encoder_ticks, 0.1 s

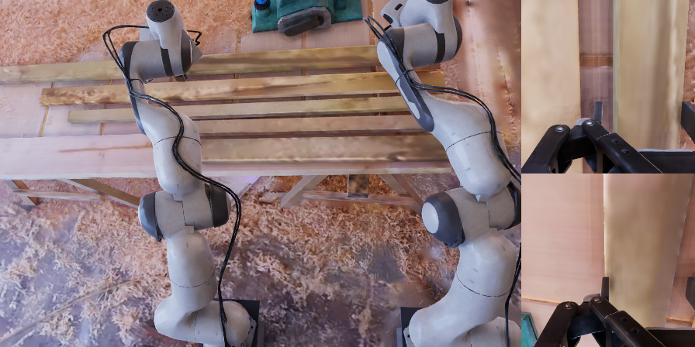R joints -4 39 22 -52 -10 102 -80, 768 -198 846, 19 11 -98, -98 -2 -19, 72. L joints -5 36 19 -57 -4 102 98, 766 453 838, 18 16 -97, 98 0 19, 73. Camera -5 -9 1986, 33 16 -93, 5 -99 -15
2000,2487,2302,1453,1939,3205,1141,72,1992,2460,2268,1405,2001,3213,3161,73

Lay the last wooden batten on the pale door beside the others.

2001,2491,2300,1457,1936,3204,1142,72,1995,2463,2269,1408,2000,3212,3163,72
